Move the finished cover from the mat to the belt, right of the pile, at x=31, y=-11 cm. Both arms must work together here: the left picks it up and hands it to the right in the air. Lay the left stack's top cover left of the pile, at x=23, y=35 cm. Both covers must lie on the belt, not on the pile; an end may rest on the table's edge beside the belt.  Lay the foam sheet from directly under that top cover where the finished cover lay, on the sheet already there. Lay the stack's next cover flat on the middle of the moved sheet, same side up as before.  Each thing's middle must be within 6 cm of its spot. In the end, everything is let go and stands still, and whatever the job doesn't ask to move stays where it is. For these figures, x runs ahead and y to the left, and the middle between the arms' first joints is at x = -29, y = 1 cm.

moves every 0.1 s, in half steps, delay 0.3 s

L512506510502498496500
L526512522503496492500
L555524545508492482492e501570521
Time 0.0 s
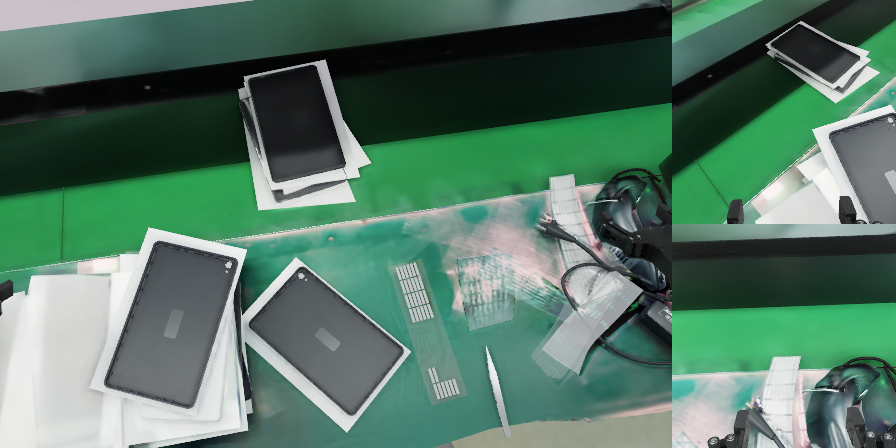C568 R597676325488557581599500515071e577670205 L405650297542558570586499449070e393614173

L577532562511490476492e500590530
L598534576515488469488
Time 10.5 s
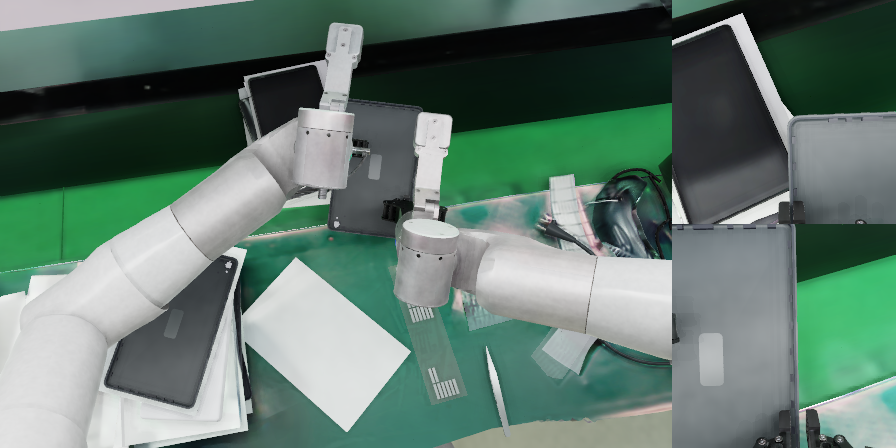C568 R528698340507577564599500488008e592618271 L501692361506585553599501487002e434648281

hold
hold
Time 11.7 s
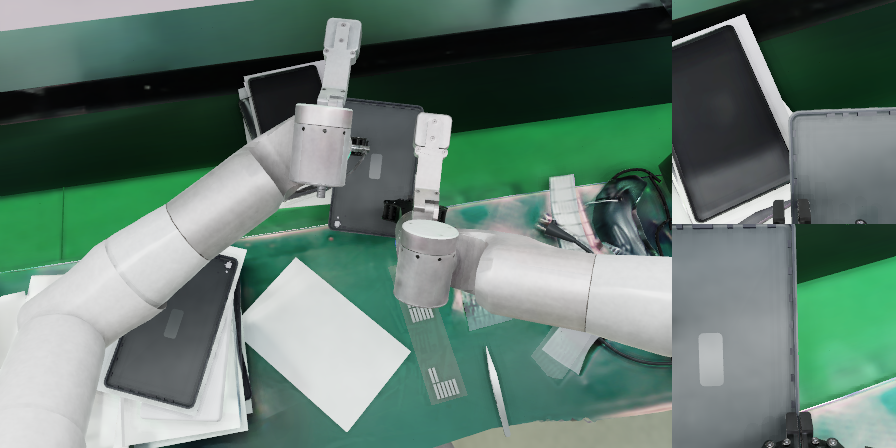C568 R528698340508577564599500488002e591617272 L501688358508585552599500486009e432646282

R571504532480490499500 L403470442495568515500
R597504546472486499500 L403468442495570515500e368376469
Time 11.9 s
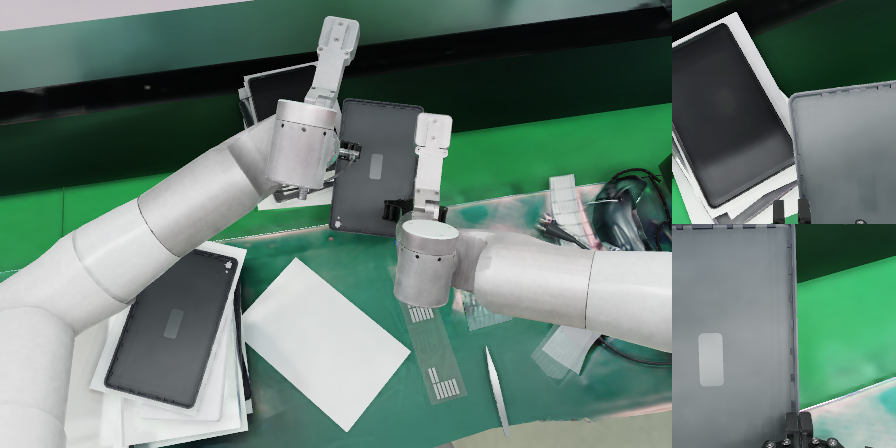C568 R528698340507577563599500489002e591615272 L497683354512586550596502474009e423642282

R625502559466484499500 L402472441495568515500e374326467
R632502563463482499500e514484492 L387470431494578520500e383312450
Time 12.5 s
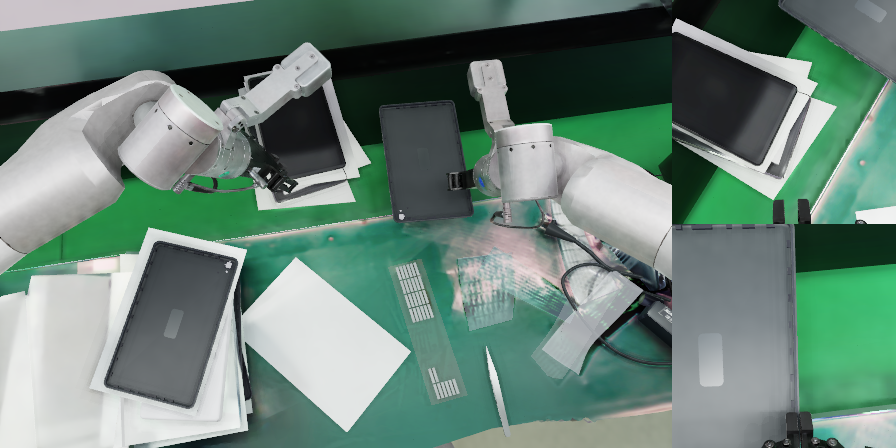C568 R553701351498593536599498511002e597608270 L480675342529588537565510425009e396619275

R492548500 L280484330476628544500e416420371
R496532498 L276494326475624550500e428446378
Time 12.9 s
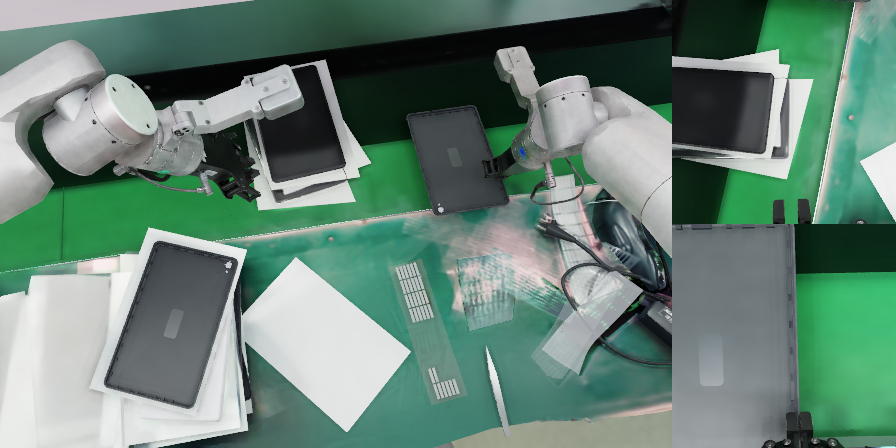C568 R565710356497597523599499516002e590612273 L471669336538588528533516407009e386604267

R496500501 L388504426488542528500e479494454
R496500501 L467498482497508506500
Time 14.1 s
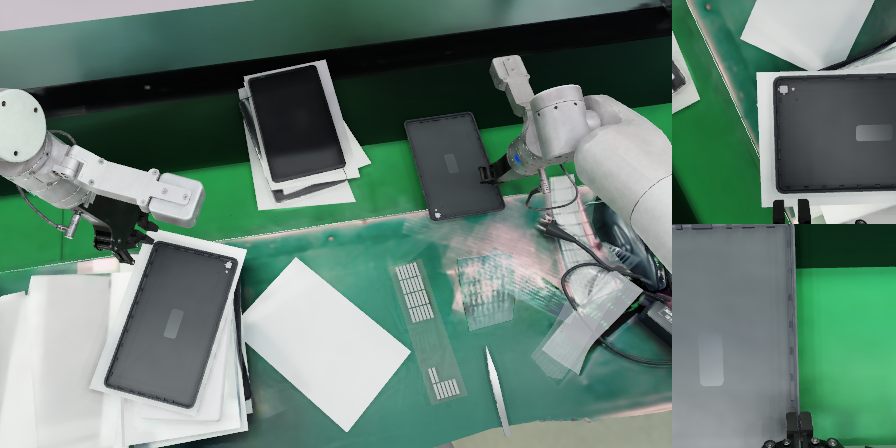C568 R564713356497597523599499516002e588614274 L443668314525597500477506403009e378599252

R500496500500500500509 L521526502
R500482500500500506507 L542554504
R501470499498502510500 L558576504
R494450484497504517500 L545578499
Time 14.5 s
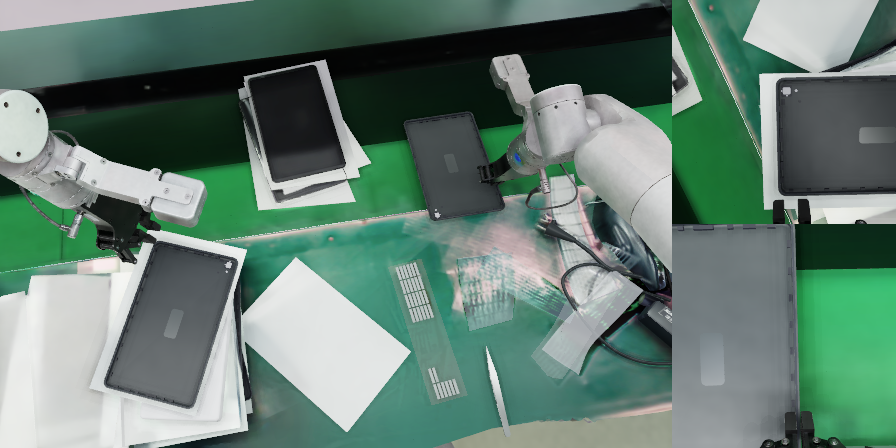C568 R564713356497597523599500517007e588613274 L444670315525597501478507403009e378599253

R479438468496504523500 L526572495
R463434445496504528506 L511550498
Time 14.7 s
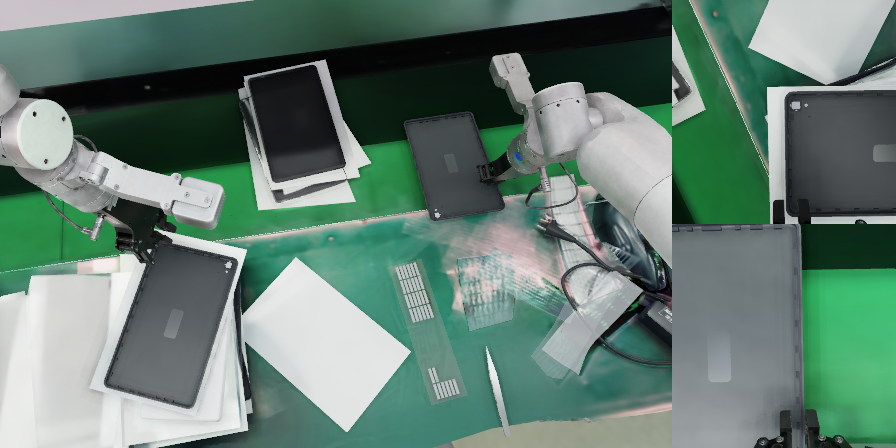C568 R563711356494597522599502517010e590612273 L448675316525597502478507403009e380599257

R452434430496504534506 L504534496
R445436420494504535507 L501516499
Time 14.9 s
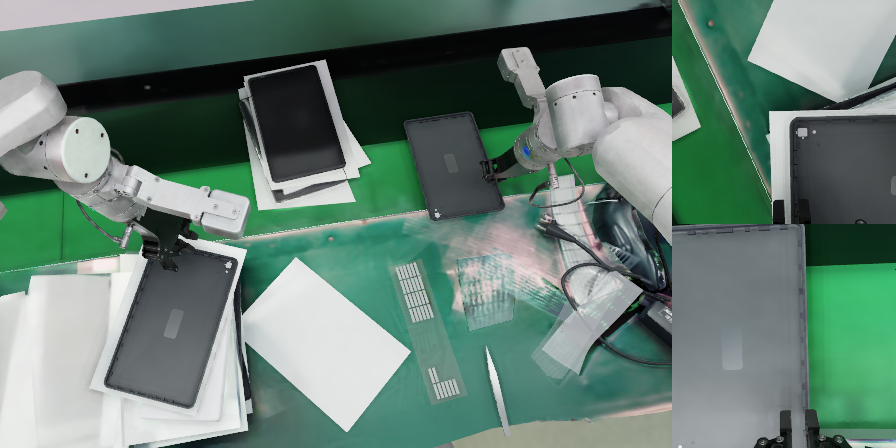C568 R561706354488597521598509515010e594610272 L452682316525597501478507403009e382600261

R447436419493506534500 L501510499
R451442426496504531505 L503506500499502501490
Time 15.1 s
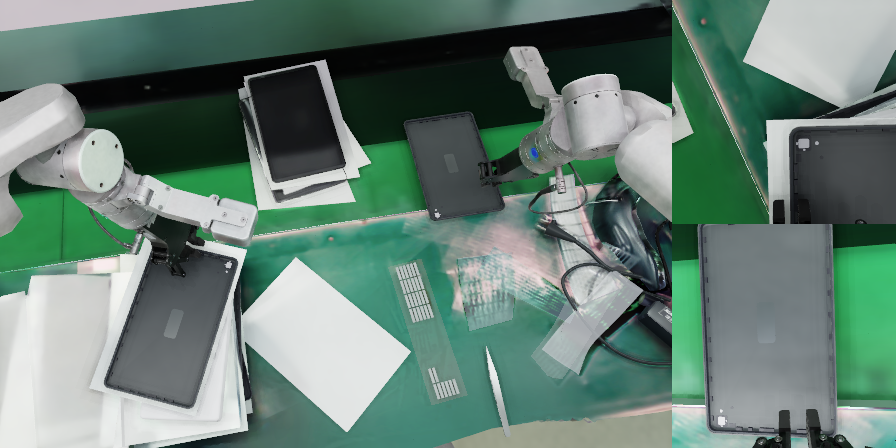C568 R556699348477595520597520514013e600607268 L453687316525597501478506403009e383601262

R457448433498504527500 L503504500499502501490
R472464452496504520500 L501504499
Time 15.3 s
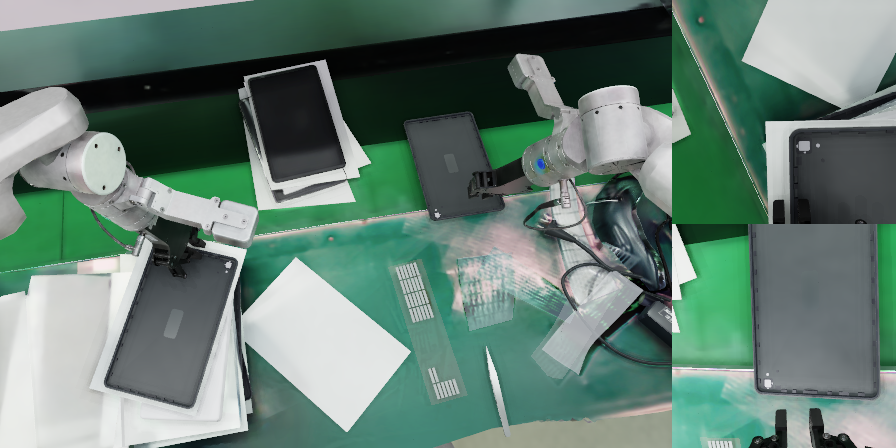C568 R550693339466592518594533511017e607606262 L453688316525597500478506403009e383601263

R483476470498502513500e521512473
R493488487e512514483 L501484499
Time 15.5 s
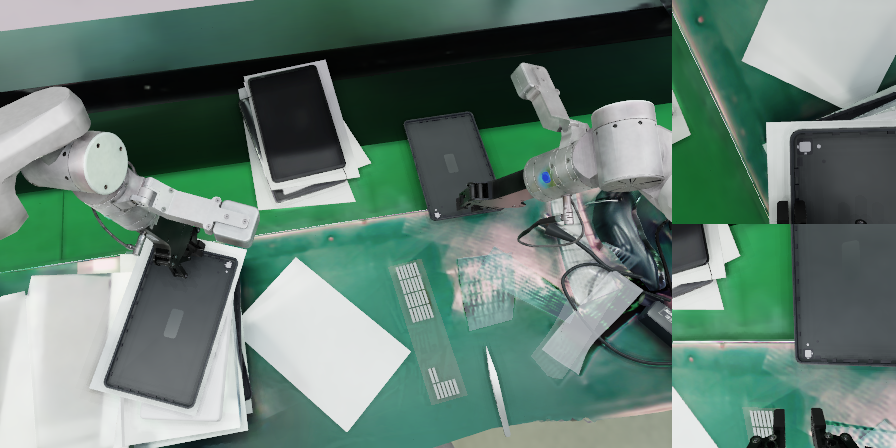C568 R544687332456588517590543509020e612604257 L453688316524597500477506403003e384601263

R499500490 L501466499
R503504494 L503452503
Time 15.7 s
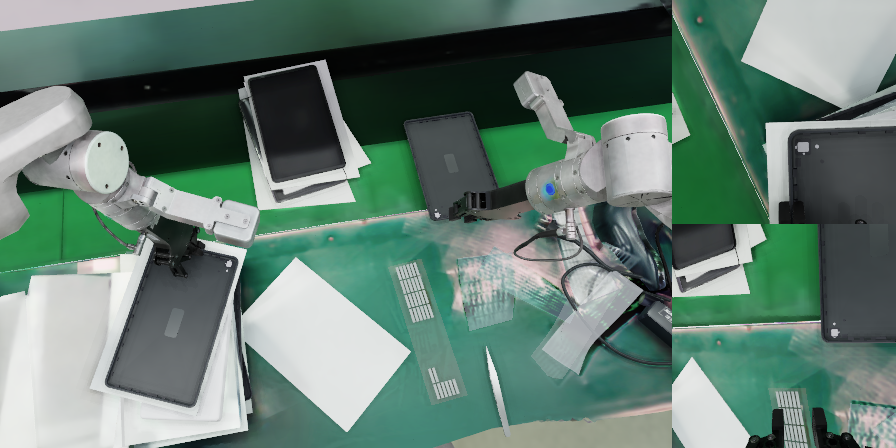C568 R542684328451586517587548508021e615604254 L453689316524597500477506403001e384601263

L501450504
L500468503
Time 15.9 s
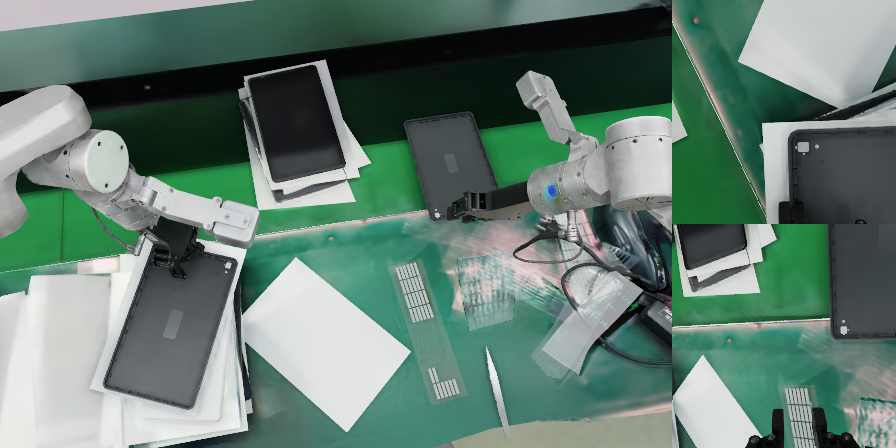C568 R541683327449585517586550508021e616605252 L453687315524597499477505403002e384601263

L500488503
hold
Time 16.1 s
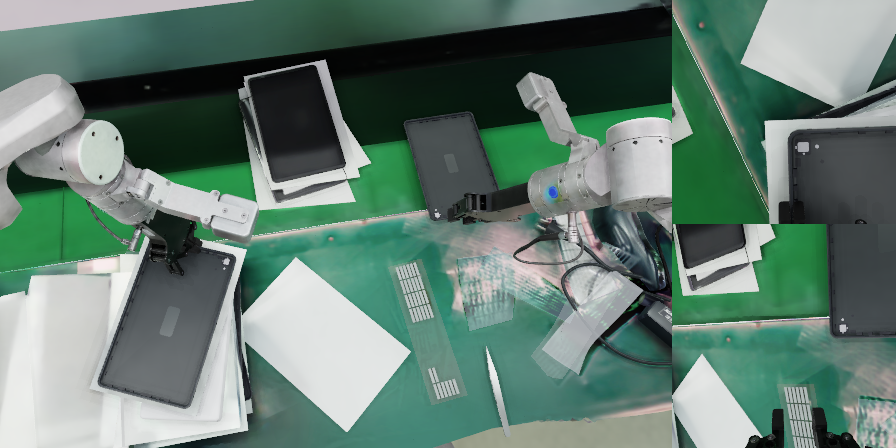C568 R541683327449585517586550508021e616606252 L453683315524597499477505403002e383600263

hold
hold
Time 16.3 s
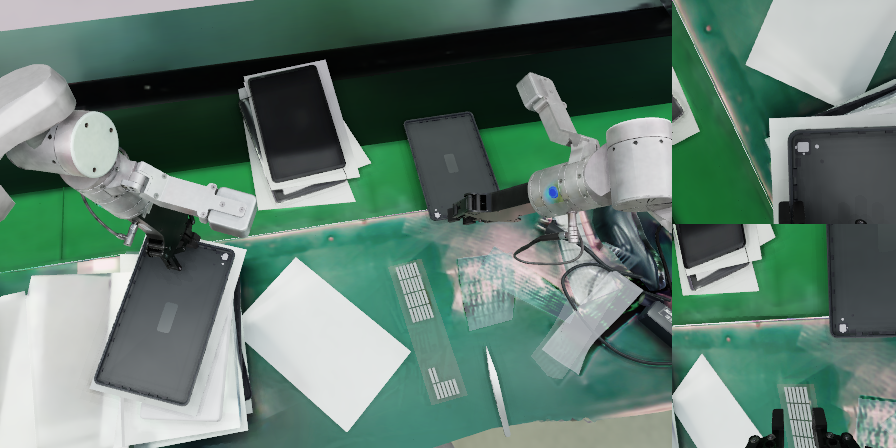C568 R541683327449585517586550508021e616606252 L453680316524597499477505403002e383599262

hold
hold
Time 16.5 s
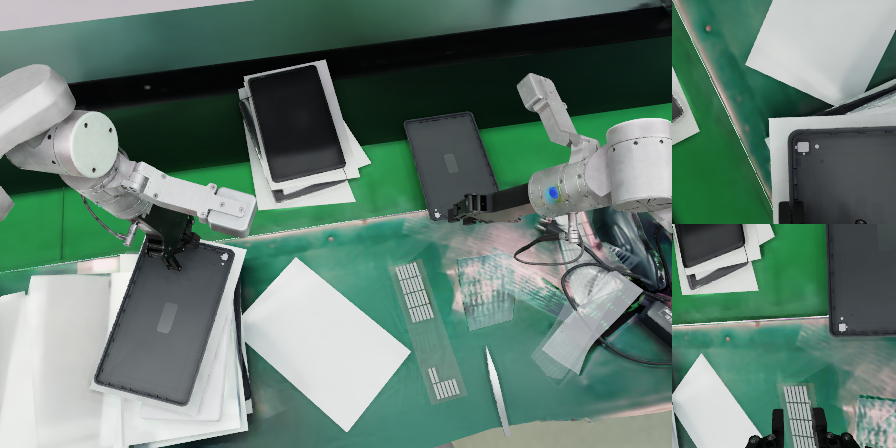C568 R541683327449585517586550508021e616606252 L453680316524597499477505403002e383599262

L493498510500492500499
L485500516500484500499
L468500533500466500499
L453500543499454499499
L441502554499446499499
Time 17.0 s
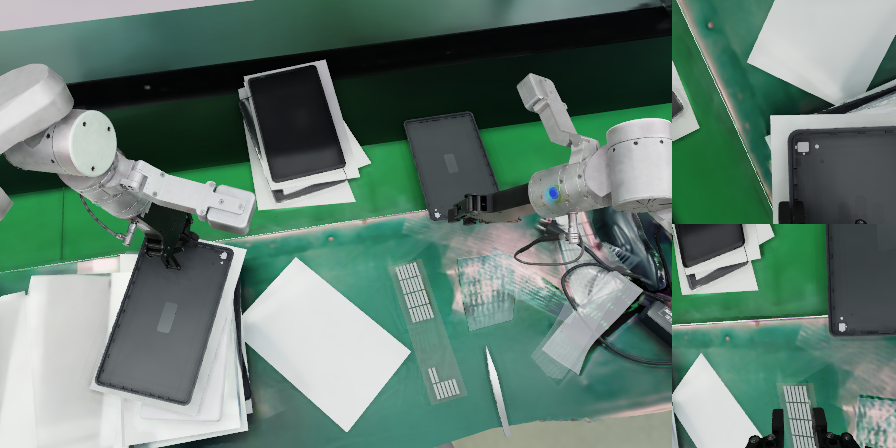C568 R541683327449585517586550508021e616606252 L453680317524597500480505402002e383599262

L437502558497442500499
L437502558497440500499
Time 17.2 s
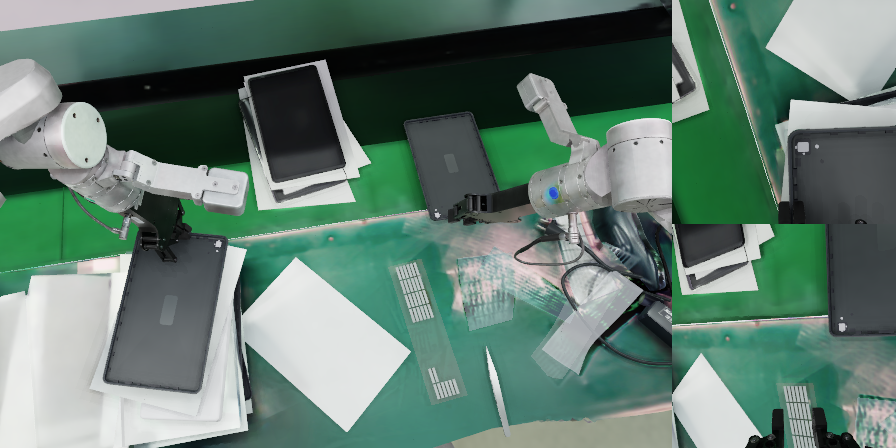C568 R541683327449585517586550508021e616606252 L449680320524597503494505400002e382599261

L438502560499440501499
R486500494500502500500 L437504558499440501499
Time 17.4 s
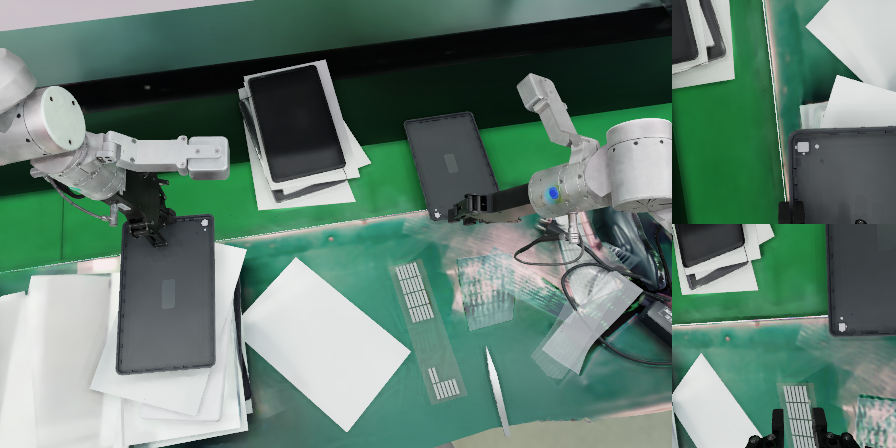C568 R541683327449585517586550508021e616606252 L443680326523597507514504401002e382600260

R471498486501504501500e503516494 L440502559497440500499
R440494468503508503500e503522492 L440502559497440500499
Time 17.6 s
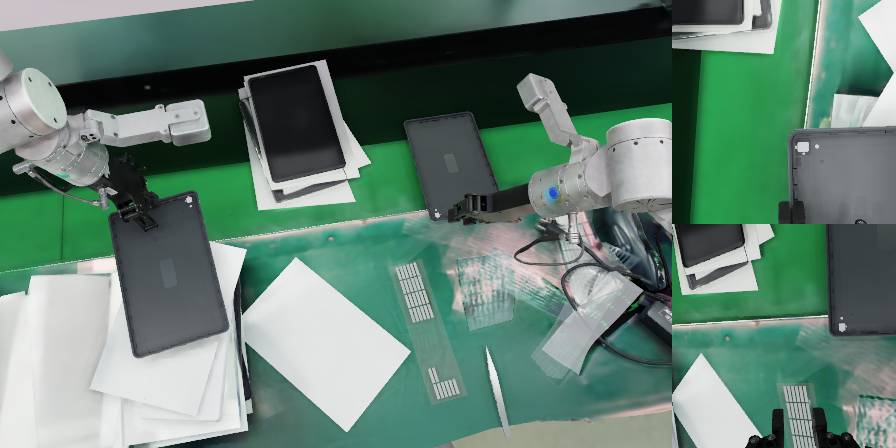C568 R541683327449585517586550508021e616606252 L437680332521597511535503406002e382601260

R417494454504510504500 L438502560497442500499
R395492439504510504500 L441506557497442500499
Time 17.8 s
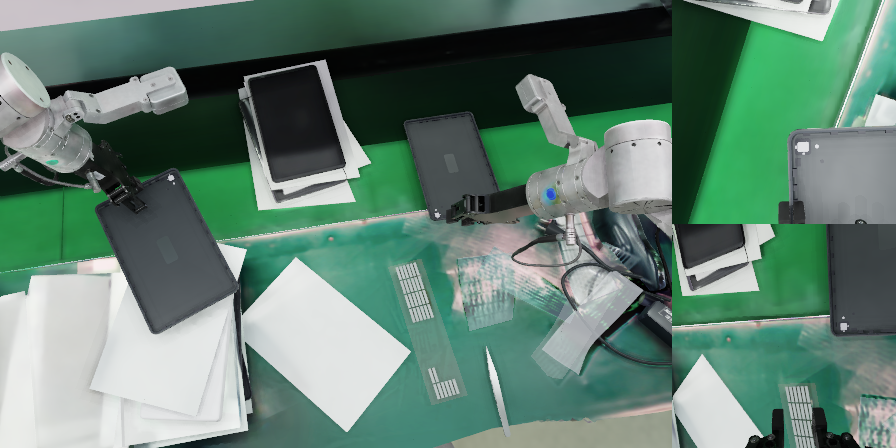C568 R540683326450585518586550507021e616606252 L430680338518597515555502416002e382601260

R386488436504512504500 L441510557497440500499
R378488430502512509500 L450520549497442500499
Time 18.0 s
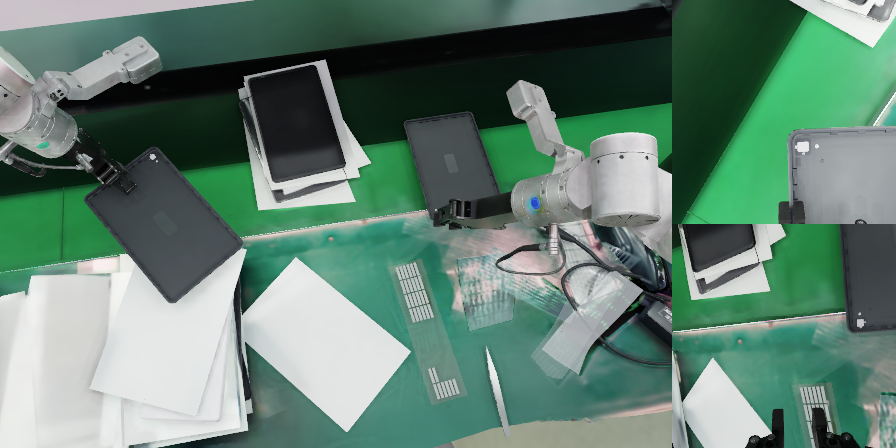C568 R534682323450584521586551504021e616608251 L424680343515597517571502430002e383603262

R377494429502512509500 L446524547498440504499
R378492430505512506500 L457566539497456503499
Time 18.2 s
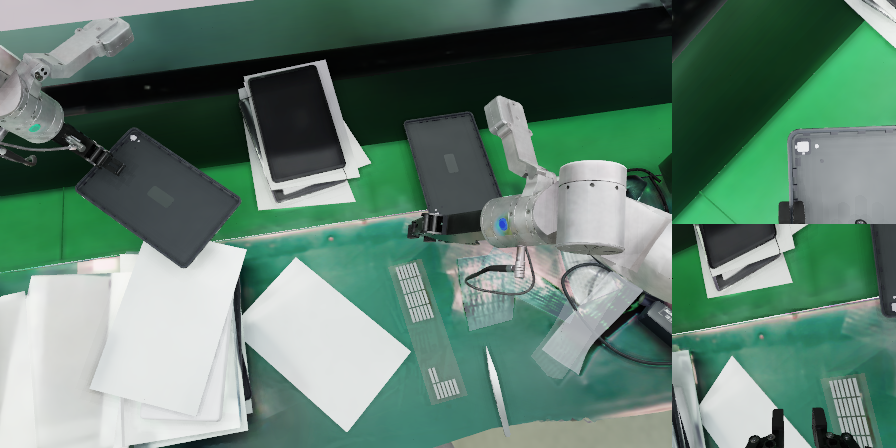C568 R524681319451583526586551500021e616611251 L418681349512597519585500447002e385604264

R377488429505510506500e434586531 L466606531497474500499
R375488427504510507500e417598531 L480628516497482500499
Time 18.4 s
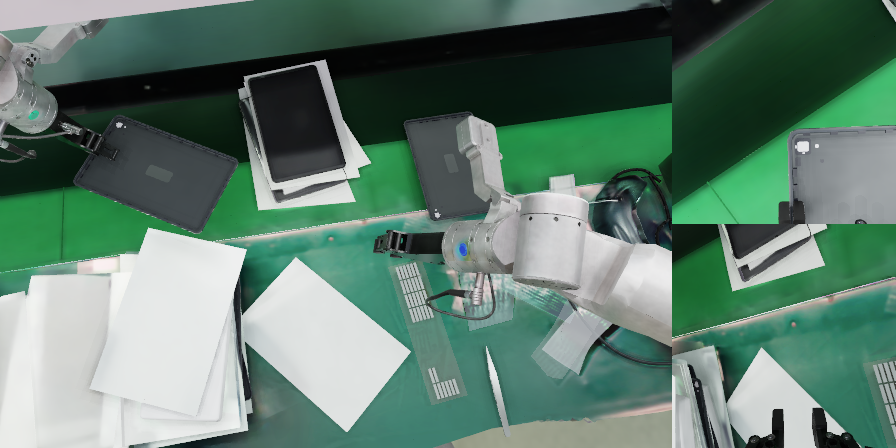C568 R513680313450582530585553496021e613617253 L413683354507598521594500467002e387603268

R370490424501512510500 L488630505499486501499
R380492429501508507495 L497606497497494503499
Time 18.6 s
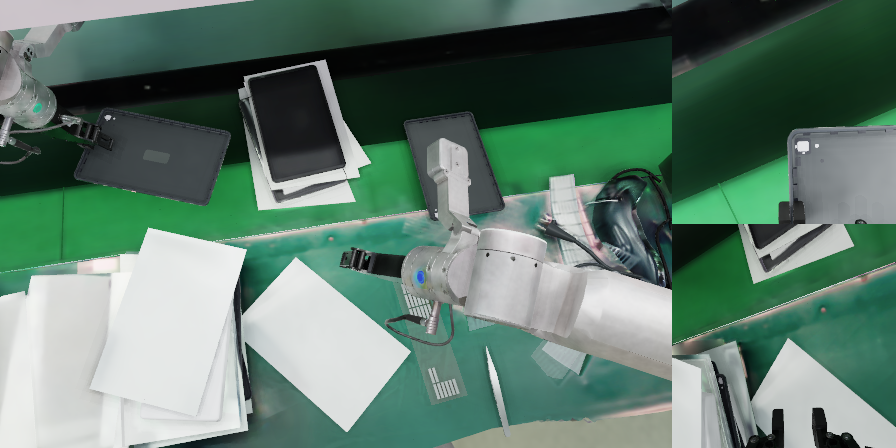C568 R502679307452580535584554493021e608622256 L409690359504598522598500480002e389606271

R389490436503506506495 L499580493
R421492453503506506500 L501548499
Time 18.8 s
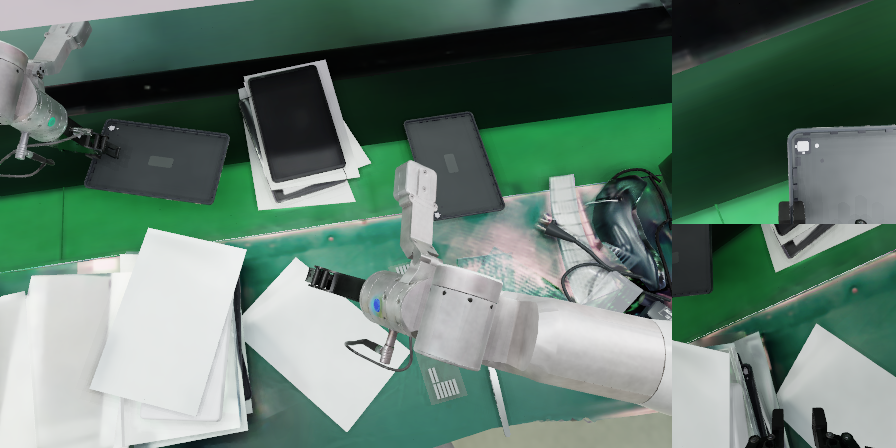C568 R491678302452579540582556489021e600630260 L407702361503597522599500486002e393610274

R443494465 L501532499
R474498486 L501516501
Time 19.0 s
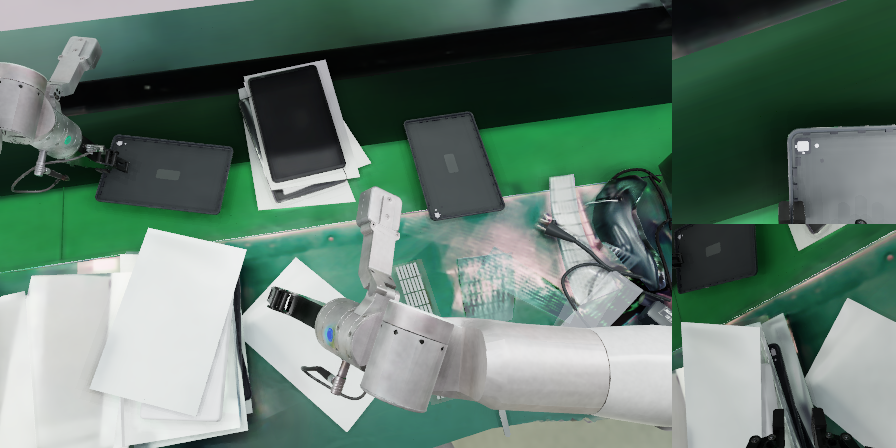C568 R480677295453577542581557486018e590635264 L407712360502598521599500488002e395614276

R489500497e488492511 L501508501
Re498492507
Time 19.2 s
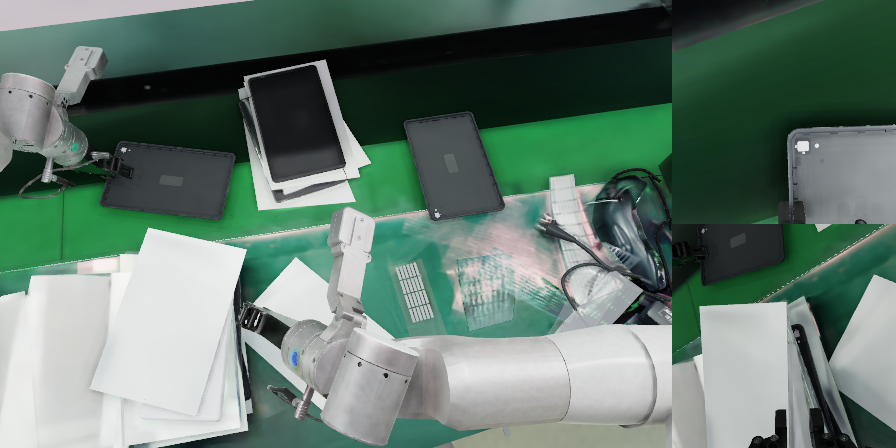C568 R473676291452576544579559485017e583637267 L407716360502598521599500488002e396616277

hold
hold
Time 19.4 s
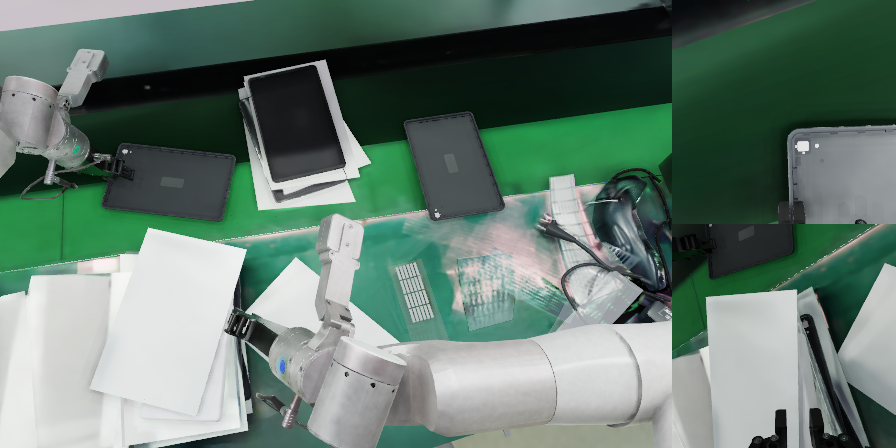C568 R471676290451576543579559485016e581637267 L407717360502598521599500488002e397616277

hold
hold
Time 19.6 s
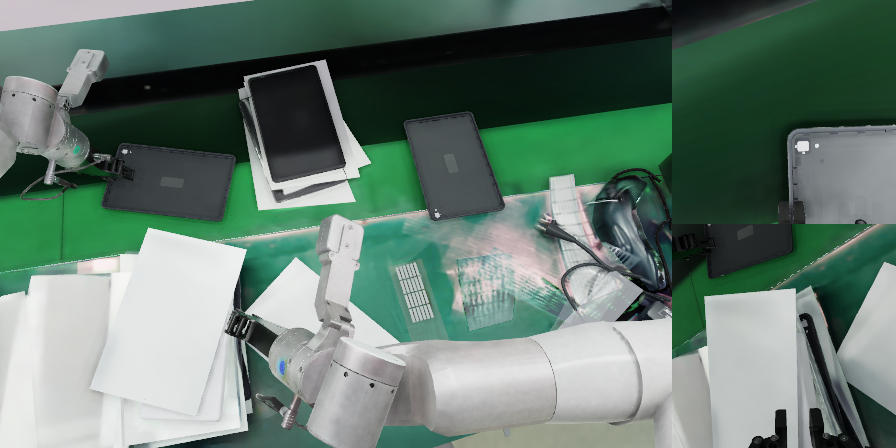C568 R471676289451576543579559485016e581637268 L407717360502598521599500488002e397616277

hold
hold
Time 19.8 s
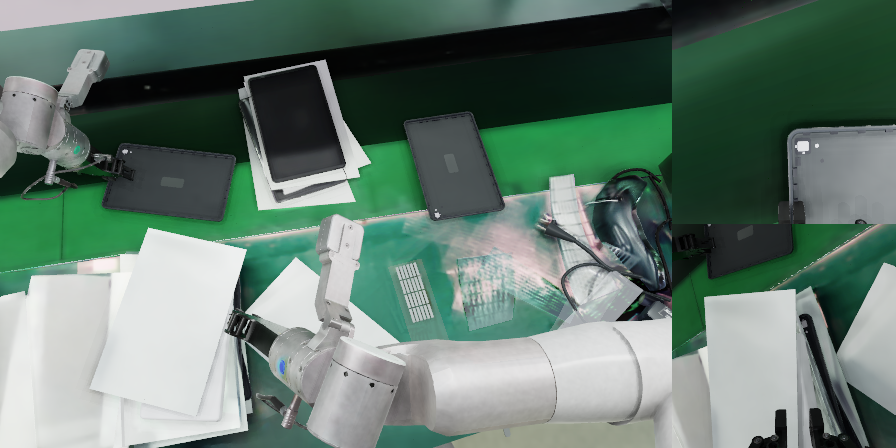C568 R471676290452576543579559485016e581637268 L407717360502598521599501488002e397616277

hold
R493508501499502493500 L500496500500500500514
R487518504498502486500 L500494500500500500508
R470532506497502476500 L501476499501500499506
R463544507494502467500e399458544 L499460499
